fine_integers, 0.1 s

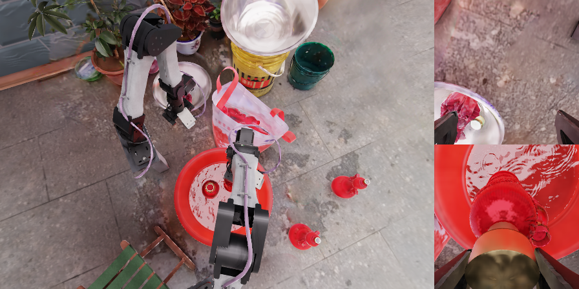R 269 44 357, -3 -2 -100, -80 -59 4, 47. L 182 405 260, -6 -2 -100, -95 -31 6, 77. Camera 137 -59 1167, 14 28 -95, 89 -46 0
26917,4399,35721,27748,-14034,-304,4714,18235,40518,25961,24989,-18175,-475,7698

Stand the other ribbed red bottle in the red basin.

27342,5603,32423,27871,-14393,-87,210,19258,37726,27160,24618,-19412,-68,7794
